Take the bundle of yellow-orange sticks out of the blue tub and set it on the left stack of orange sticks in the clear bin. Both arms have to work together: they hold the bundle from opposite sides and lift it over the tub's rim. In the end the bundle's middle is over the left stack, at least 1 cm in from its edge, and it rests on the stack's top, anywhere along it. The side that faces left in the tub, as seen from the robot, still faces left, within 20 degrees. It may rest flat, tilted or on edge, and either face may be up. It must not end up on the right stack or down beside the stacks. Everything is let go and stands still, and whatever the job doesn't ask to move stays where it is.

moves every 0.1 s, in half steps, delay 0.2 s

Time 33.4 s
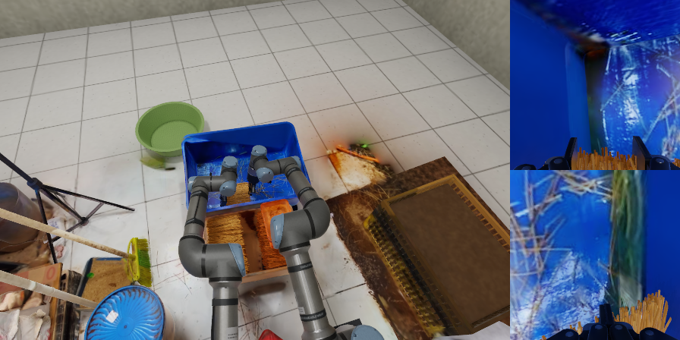C557 R485847437484595475509476403000 L445846424478596482489516598053

R460348469 L493350472
R454338455497496503500 L487340457498498499500
R450328443495496502500 L481330445496498499500
R443320427493494502500 L475320430494496498500
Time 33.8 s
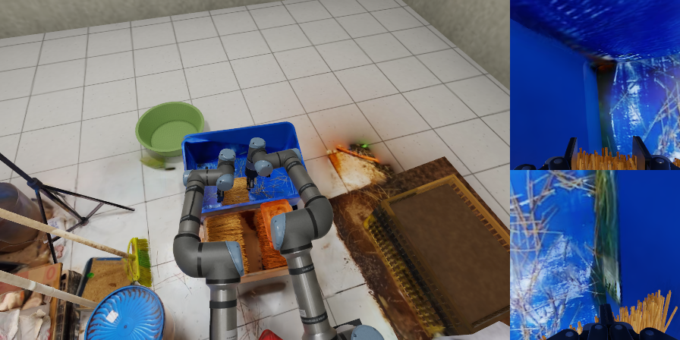C557 R482829434485595475510476403000 L443828421478596482489516598053

R438314415493494502500 L471314418492496497500
R441326414493494502500 L471326418492496497500
R442340417493496502500 L472340421494498498500
R451378432495496502500 L482380437
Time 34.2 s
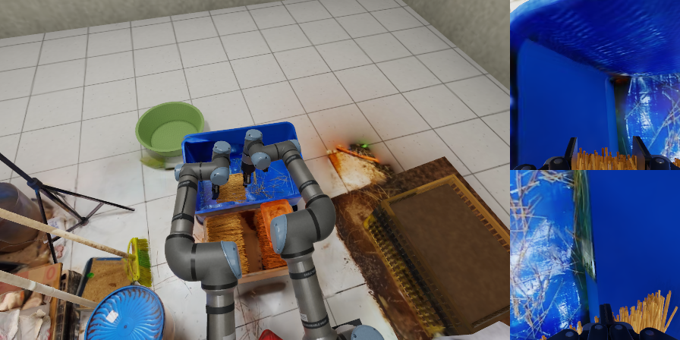C557 R478809427485595472512473404000 L439807413478595479487519597053

R461412448 L490414454
R469444466 L499446472
R476466479 L505468485
R479480487 L507482492
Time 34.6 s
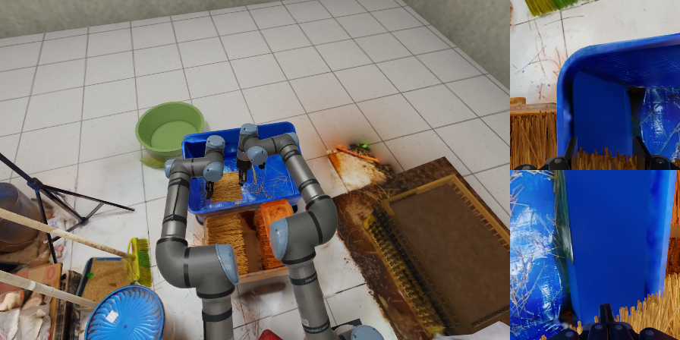C557 R474795420486594469513471405000 L436794406479595477486520597053

R480486491 L510490497
R482490492 L511492498
R484490492 L511494499
R484492492 L511494499
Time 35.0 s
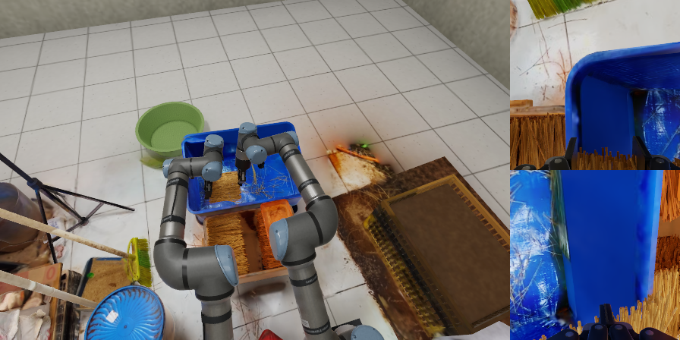C557 R474794419486594469513471405000 L435792405479595477486521597053

R483492494 L511496499
R483492494 L511496499
R483492494 L511496499
R484492492 L511496499
R484492492 L511496499
R484494492 L511496499
R484494492 L511496499
R483494494 L511496499
R482492479497500501500 L510494484497500497500
R480492466495498502500 L508494471
R477490433491498501500 L505490436492498497500
R474488404489498501500 L504486408489498496500
R475486377487496502500 L504484379487496495500
R476484356485496501500 L504484360485496495500
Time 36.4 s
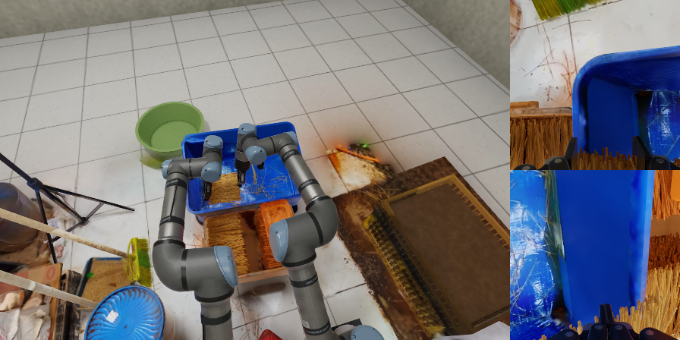C557 R473793414487593467513468406000 L434791400479594474486523596053

R481488345485496501500 L512486350485498495500
R490490340485498499500 L517490345486498493500
R500496329484498497500 L527500336486500491500
R508502319486500493500 L535510326487500489500
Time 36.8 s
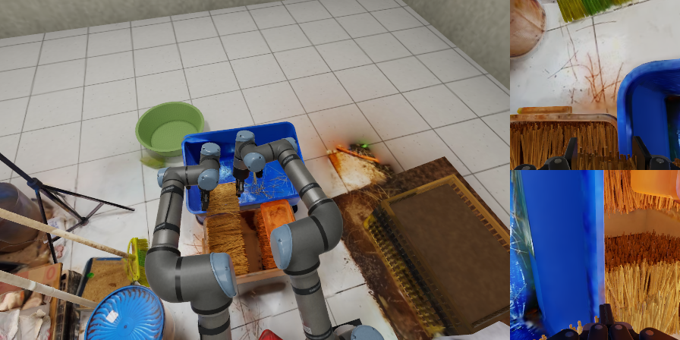C557 R472792398488591461514463408000 L434790384480593468485529594053

R515512310486500491500 L542522316487500487500
R521518304487500489500 L549530309488500485500
R522526313489500490500 L550538318491500484500
R523530324491498490500 L550544329491500484500
